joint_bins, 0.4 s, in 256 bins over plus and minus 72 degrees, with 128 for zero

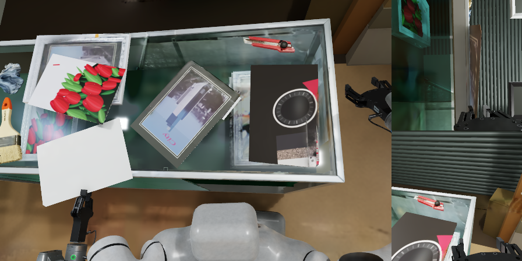R joints 14 84 -50 -119 -114 -92 180, 428 -321 112, 78 22 -59, 28 -96 0, 62. L joints 52 -112 51 67 41 92 -158, 133 447 13, 100 -2 -6, 6 0 100, 24. Camera 125 -18 849, 24 16 -96, 4 -99 -15

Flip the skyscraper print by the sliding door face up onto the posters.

128 128 128 128 128 128 128 255 128 129 134 131 124 122 130 76
